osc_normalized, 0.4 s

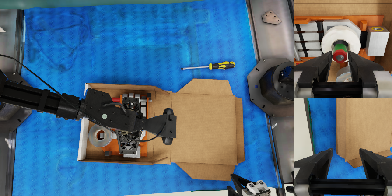R -295 -253 66, 63 28 -72, 77 -7 64, 45. L -114 38 72, 0 2 -100, -99 10 0, 23. Camera -170 -7 771, 20 -1 -98, -6 -100 0

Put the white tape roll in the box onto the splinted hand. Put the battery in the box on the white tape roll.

[0.006, -0.001, -0.003, -0.002, -0.004, 0.000, -0.46, -0.010, 0.001, -0.044, -0.023, -0.005, -0.001, 1.00]
